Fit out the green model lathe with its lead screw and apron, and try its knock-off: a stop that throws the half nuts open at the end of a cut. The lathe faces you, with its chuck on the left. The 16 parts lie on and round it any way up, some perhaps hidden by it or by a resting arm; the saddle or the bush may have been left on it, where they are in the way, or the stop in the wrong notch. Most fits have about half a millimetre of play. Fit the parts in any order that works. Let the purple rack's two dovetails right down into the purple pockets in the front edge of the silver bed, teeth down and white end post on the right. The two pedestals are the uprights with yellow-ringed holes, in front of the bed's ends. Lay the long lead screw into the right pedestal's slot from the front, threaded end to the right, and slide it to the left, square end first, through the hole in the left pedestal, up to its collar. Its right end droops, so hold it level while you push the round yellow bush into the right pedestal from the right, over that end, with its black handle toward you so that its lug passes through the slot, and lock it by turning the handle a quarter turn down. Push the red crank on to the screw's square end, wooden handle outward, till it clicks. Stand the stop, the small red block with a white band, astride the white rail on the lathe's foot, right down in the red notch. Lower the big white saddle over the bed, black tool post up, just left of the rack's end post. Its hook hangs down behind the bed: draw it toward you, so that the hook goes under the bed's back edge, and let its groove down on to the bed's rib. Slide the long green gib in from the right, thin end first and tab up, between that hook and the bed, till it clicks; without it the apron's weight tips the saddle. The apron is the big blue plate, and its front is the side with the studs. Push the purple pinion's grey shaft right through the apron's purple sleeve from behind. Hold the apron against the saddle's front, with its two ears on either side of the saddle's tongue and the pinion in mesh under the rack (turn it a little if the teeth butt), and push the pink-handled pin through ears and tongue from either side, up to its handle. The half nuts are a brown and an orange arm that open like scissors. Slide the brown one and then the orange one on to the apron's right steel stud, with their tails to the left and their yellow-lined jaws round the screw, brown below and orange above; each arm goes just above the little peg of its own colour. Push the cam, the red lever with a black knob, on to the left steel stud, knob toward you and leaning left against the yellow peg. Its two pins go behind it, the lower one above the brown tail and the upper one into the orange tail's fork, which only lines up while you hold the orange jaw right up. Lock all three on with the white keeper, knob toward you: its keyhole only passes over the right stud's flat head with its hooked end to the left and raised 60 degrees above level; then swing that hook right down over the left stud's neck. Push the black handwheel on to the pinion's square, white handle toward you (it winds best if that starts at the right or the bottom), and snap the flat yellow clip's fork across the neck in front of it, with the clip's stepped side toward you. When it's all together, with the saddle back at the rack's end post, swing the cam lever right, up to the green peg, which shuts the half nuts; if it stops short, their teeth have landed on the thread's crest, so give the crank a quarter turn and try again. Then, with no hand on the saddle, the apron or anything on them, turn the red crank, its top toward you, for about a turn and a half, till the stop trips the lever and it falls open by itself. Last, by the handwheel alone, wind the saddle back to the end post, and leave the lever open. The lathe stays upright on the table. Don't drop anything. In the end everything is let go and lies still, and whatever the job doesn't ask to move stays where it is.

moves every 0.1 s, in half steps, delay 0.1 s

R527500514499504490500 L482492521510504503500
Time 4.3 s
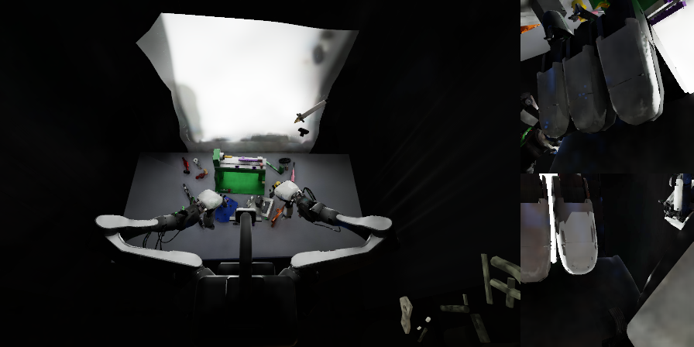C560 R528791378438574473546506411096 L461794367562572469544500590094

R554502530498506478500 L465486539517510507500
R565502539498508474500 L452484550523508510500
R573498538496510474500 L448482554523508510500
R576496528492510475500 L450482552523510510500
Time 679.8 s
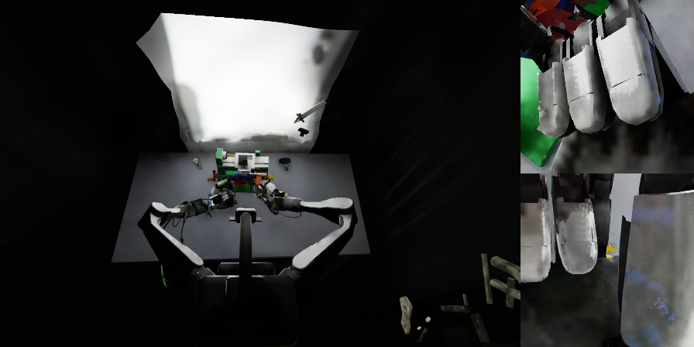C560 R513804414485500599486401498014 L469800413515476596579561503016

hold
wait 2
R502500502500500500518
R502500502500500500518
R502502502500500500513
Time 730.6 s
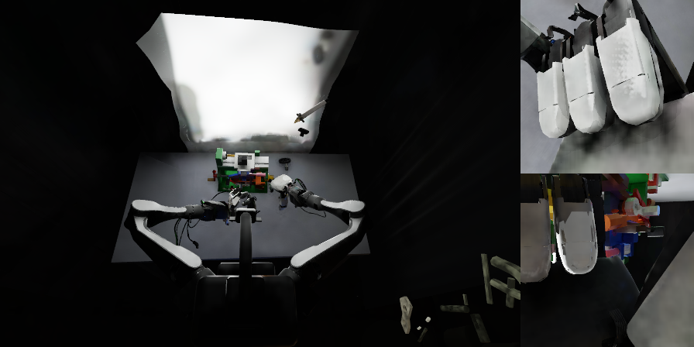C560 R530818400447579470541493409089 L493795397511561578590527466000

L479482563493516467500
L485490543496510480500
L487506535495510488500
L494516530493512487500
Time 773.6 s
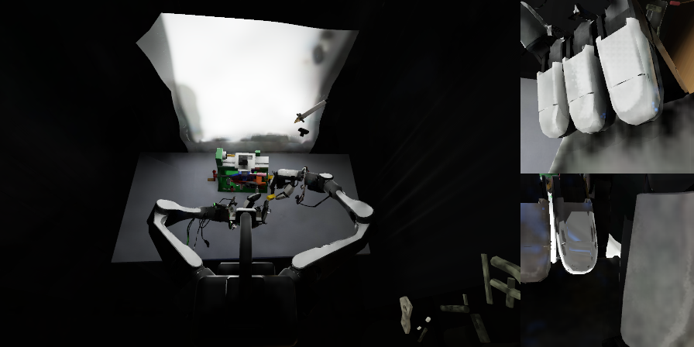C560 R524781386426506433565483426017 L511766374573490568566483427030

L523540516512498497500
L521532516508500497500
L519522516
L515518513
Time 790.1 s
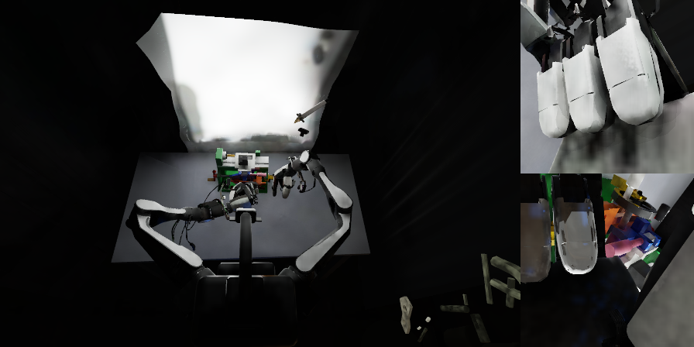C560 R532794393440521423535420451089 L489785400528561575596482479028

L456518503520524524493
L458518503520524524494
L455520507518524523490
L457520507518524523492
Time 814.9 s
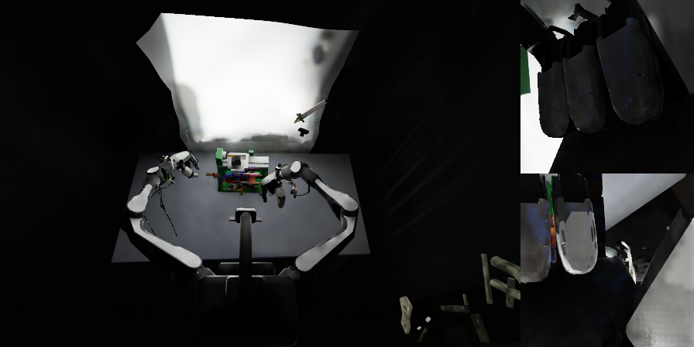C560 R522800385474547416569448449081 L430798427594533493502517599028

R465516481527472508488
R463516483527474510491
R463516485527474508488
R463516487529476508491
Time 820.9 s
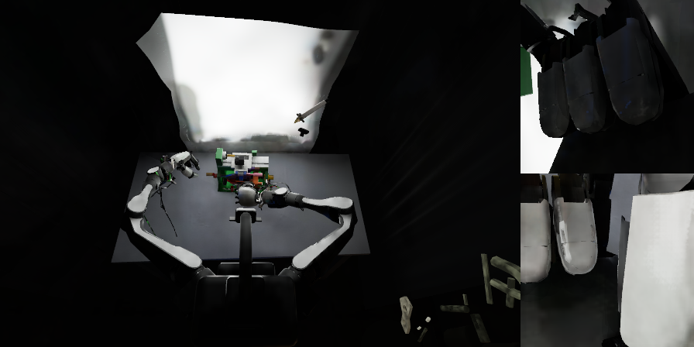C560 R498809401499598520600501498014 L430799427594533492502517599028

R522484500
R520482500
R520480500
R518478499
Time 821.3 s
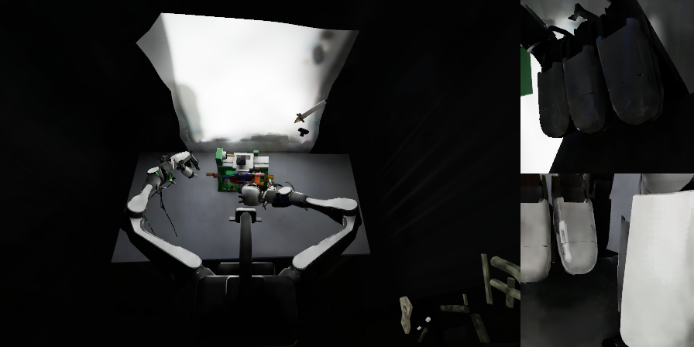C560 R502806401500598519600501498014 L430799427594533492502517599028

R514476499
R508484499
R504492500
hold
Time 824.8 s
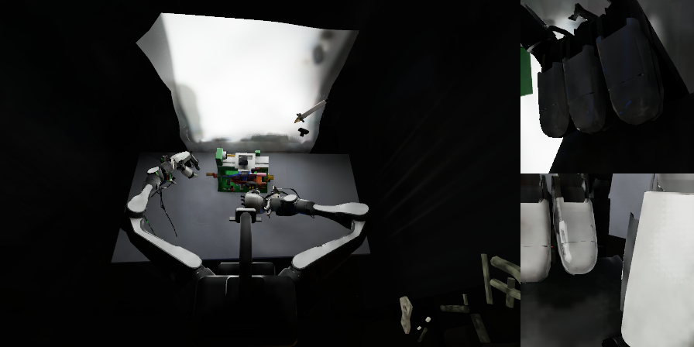C560 R507801387498598520600502500025 L430799427594533492502517599028

R575492494
R573492492
R567492489
R545496493
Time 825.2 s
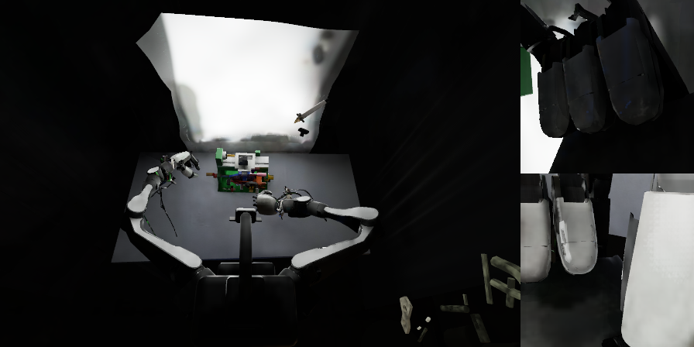C560 R521799387500598520600501498025 L430799427594533492502517599028

R536496497
R535496495
R535496495
R532496499
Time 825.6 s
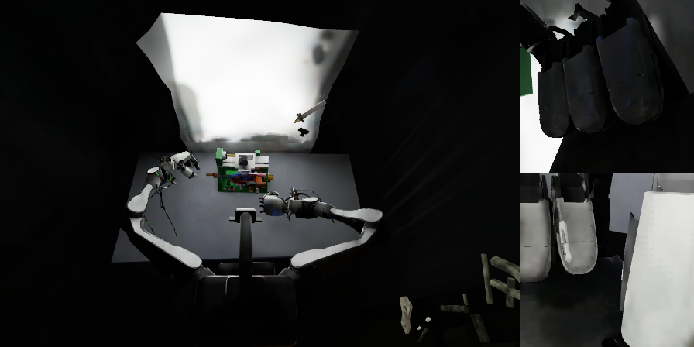C560 R527799385499598520600501498025 L430799427594533492502517599028

R524498498
R520498500
R520500500
R520498502
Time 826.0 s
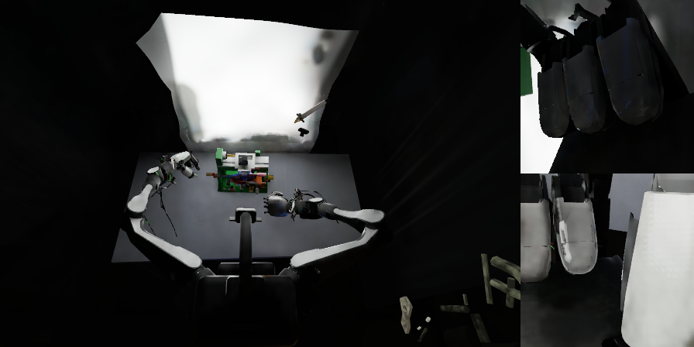C560 R531798385499598520600501498025 L430799427594533492502517599028

R518498499
R516498501
R510500501
R506500500
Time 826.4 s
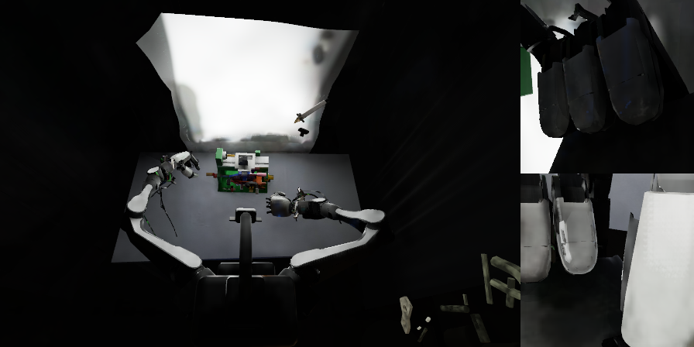C560 R533798385499598520600501498025 L430799427594533492502517599028

hold
hold
hold
hold
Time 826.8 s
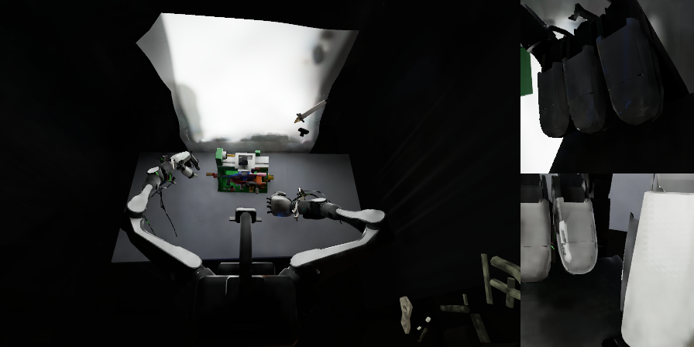C560 R533798384499598520600501498025 L430799427594533492502517599028

hold
hold
hold
hold
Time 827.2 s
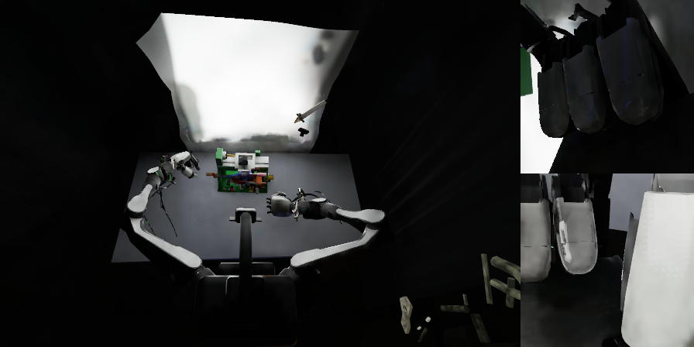C560 R533798384499598520600501498025 L430799427594533492502517599028

hold
hold
hold
hold
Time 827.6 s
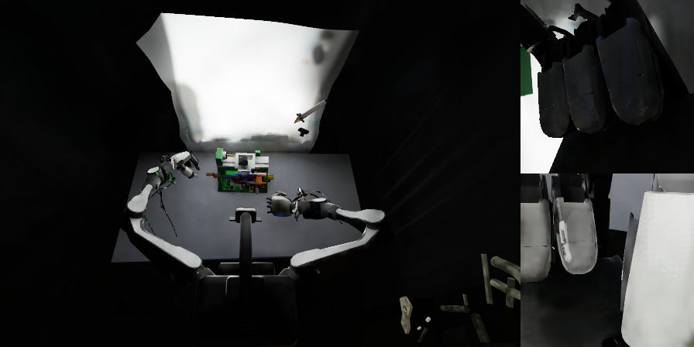C560 R533798384499598520600501498025 L430799427594533492502517599028

hold
hold
hold
hold
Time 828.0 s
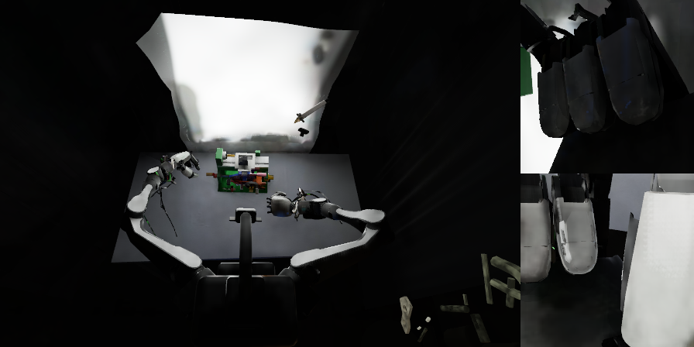C560 R533798384499598520600501498025 L430799427594533492502517599028

done
